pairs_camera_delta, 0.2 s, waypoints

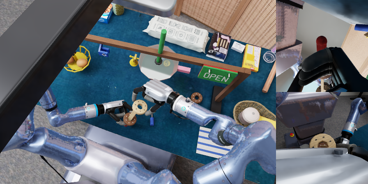R 13 54 847, -61 65 44, -66 -73 16, 57, tips -23 68 136, -29 143 136, -29 83 76, -47 87 73, -63 88 64. L -44 132 998, 69 65 -31, 71 -52 47, 18, tips 32 88 132, 37 127 130, 36 85 76, 53 87 71, 70 91 66. Camera 1083, 0 -35 -94

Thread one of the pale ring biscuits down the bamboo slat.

R: position x=-7 y=-1 z=-1 rotation rx=+0.3 ry=-0.9 rz=-0.1 grip=-46 thumb thumb_x=+0 thumb_y=+0 thumb_z=+0 index index_x=+0 index_y=+0 index_z=+0 | L: position x=+0 y=+0 z=+0 rotation rx=+0.0 ry=+0.1 rz=+0.0 grip=-18 thumb thumb_x=+0 thumb_y=+0 thumb_z=+0 index index_x=+0 index_y=+1 index_z=+0
